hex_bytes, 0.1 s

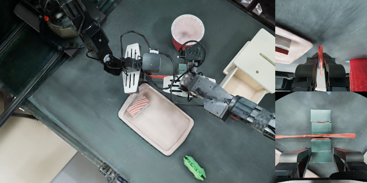R 156 838 179, 2 98 20, 100 -1 -7, 37. L 45 831 216, 63 77 -5, 5 3 100, 4. Camera 865, 1 98 20, 100 -1 0

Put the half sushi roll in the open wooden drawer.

80D7FE79C803806813FFF7FB7FF7FD800800800FFF
